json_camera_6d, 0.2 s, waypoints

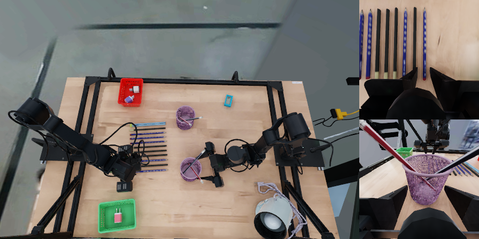R 76 208 988, -92 29 25, -18 -90 39, 76. L -198 222 1011, 34 35 87, 7 92 -39, 25. Camera 1036, 2 -40 -92
{"right": {"position": [0.076, 0.208, 0.988], "rotation": [-0.338, -0.317, -0.886, -0.179, -0.903, 0.391], "gripper": 0.076}, "left": {"position": [-0.198, 0.222, 1.011], "rotation": [0.936, -0.192, -0.294, 0.066, 0.919, -0.389], "gripper": 0.025}}

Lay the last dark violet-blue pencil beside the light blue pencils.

{"right": {"position": [0.076, 0.208, 0.988], "rotation": [-0.349, -0.318, -0.882, -0.186, -0.899, 0.397], "gripper": 0.037}, "left": {"position": [-0.197, 0.221, 1.008], "rotation": [0.935, -0.193, -0.297, 0.066, 0.919, -0.390], "gripper": 0.025}}
